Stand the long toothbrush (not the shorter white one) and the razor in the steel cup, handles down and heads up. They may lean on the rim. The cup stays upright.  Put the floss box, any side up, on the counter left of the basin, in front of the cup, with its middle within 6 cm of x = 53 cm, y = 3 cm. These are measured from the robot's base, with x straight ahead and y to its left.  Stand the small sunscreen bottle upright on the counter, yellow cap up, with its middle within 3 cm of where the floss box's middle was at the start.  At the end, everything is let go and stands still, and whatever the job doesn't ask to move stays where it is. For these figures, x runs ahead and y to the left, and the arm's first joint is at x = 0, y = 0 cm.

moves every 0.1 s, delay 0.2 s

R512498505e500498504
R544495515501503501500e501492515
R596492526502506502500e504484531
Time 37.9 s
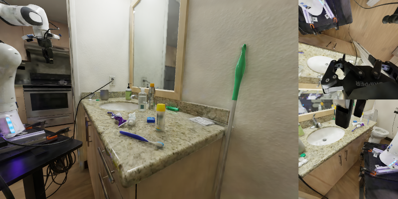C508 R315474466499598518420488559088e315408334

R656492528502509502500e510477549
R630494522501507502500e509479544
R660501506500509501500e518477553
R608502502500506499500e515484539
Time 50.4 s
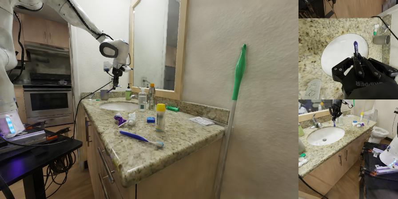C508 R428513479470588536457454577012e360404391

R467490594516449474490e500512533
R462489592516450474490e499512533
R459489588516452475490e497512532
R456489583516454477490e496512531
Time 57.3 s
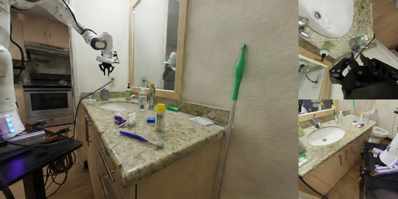C508 R400482518480589542402482492031e347401393

R516460454490516505500
R509476470493510503500
R503491484494506502500
R502499490494504501500
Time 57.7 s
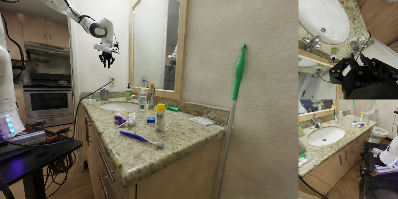C508 R405468504481590540403476508031e343399385

R502501492494504501500
R502500492495503500500
R502499494496503500500
R502497497
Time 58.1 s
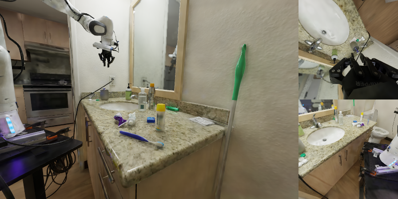C508 R405469503481591538404475511031e343398384

R501497499
R501497500
hold
hold
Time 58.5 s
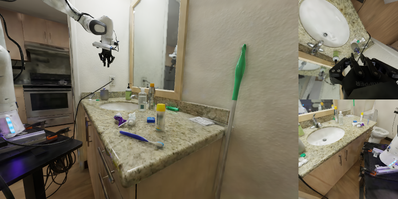C508 R406468502482591536404476513031e343398384

hold
R508503498499502501500e503501503
R530509489497508503500e511503508
R564518473494518506500e523506514
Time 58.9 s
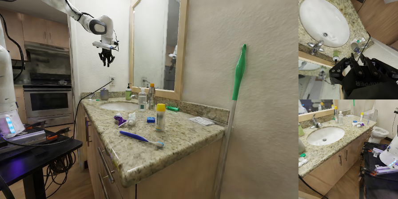C508 R406468502482591536404476513031e344399385

R601530451490528509500e539511521
R632542425486538513500e555518524
R603534442489530510500e547516519
R612541422488535512500e558522516
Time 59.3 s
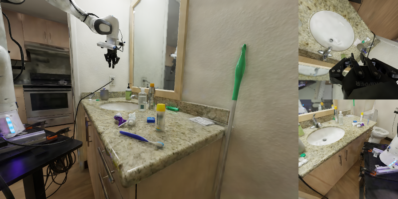C508 R429474488484593532412471539031e350401387

R618549396486543515500e568529508
R589537418489534512500e554524504
R597547385488540515500e565533494
R563533424492528511500e547525495
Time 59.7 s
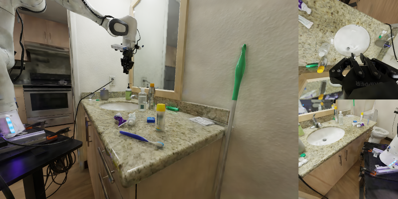C508 R466489454483595525443470576031e368407389

R569544387489537514500e557534483
R568555351487545517500e564543470
R552544380490536513500e551536473
R544552357490539515500e554544461
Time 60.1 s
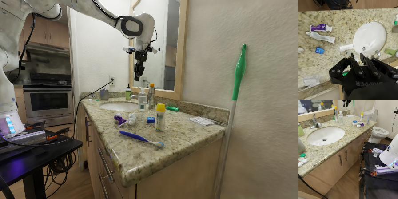C508 R483501423479596520475475594031e381414385

R529555349489542517500e551549453
R519541391492531513500e538540464
R509543386492531513500e535543457
R500541393492531513500e529542457
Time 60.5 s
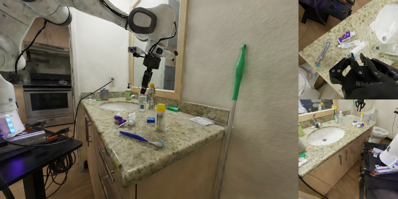C508 R492516376472594518519487597031e394425374

R494537401492529513500e524540458
R494529425496522509500e517533466
R499518459499512505500e511523479
R503508487500506502500
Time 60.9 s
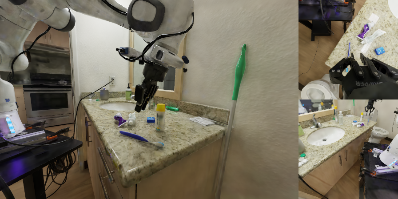C508 R489527344465592519547499588031e401434363

R506501504
R505499508
R504500506
R502501503
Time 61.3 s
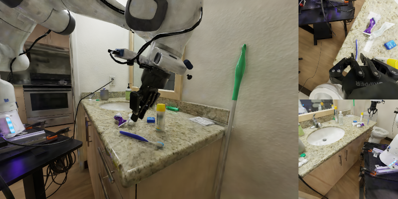C508 R490529340464591519551502586031e403438359

R501502501
R501502501
R501502501
hold
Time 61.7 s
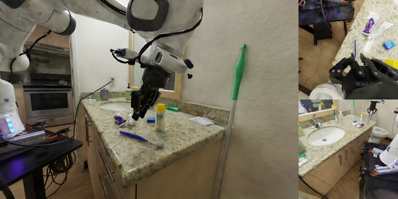C508 R490529340464591519551502586031e403438359

R501500502
R501499503
R501499503
R500499502
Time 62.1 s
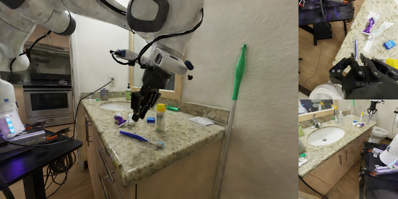C508 R490530340464591520551501586031e403439359

hold
hold
hold
hold
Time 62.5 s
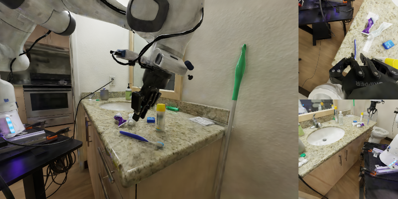C508 R490530340465591521552500586031e404440359

R504511499
R509522499
R514533498
R519540496
R515542497
R511541499
R507532500
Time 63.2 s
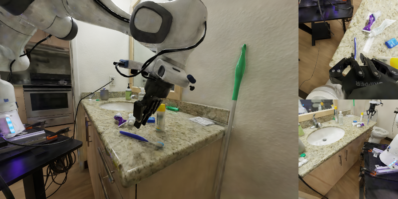C508 R492539340463590522552500586031e406445358

R505522501
R504512500
R503508500
R503505500
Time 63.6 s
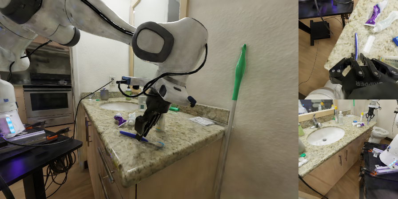C508 R493547341463590522552500586031e408450358

R502506500
R502506500
R501506500
R501506500
R501505500
R501505500499499498468
R501505500499499498468
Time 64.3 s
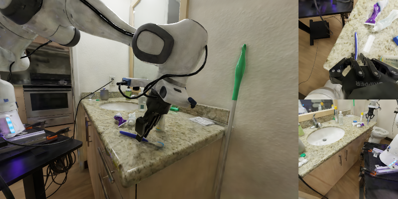C508 R493547341463590522552500586031e408450358

R500504500499499499472
R499502500499498499482
R499500501500498499489
R498500500500499500489
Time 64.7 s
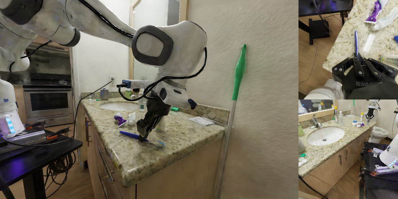C508 R494548341465591522552500586011e408450358

R498500500499499500489
R498500499
R498500499
R498500498
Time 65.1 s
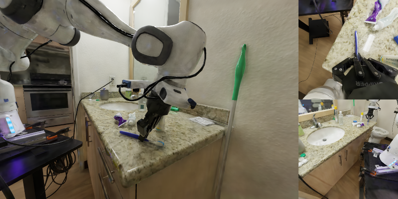C508 R494548341465591521551499586011e408449358

R498500498
R499485498
R499469498
R499453499
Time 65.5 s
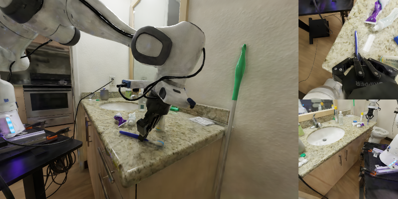C508 R493548341465591521551500586011e408448358

R497441501
R491434511500498498490
R486432520500496496490
R477433533500494493490
